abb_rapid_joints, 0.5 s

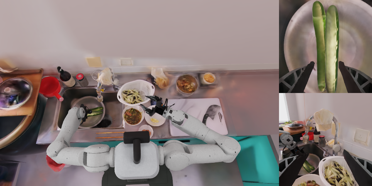R joints -129 1 106 -136 71 -8 6, 375 -61 493, 57 81 -14, 82 -57 0, 73. L joints 72 -25 -49 -81 14 13 -44, 434 437 145, 37 2 -93, -92 -12 -37, 52. Camera -96 -3 1537, 45 -2 -89, -4 -100 1
T_ROB_R: MoveAbsJ [-129.5,0.6,106.1,-136.1,70.5,-8.4,6.2], vmax, fine, tool0;
T_ROB_R: g_MoveTo 73.3;
T_ROB_L: MoveAbsJ [72.2,-24.7,-49.2,-80.9,14.1,12.6,-44.0], vmax, fine, tool0;
T_ROB_L: g_MoveTo 52.3;

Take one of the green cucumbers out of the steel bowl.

T_ROB_R: g_MoveTo 74.1;
T_ROB_L: MoveAbsJ [68.4,-34.8,-44.2,-70.3,22.2,14.1,-43.1], vmax, fine, tool0;
T_ROB_L: g_MoveTo 53.0;
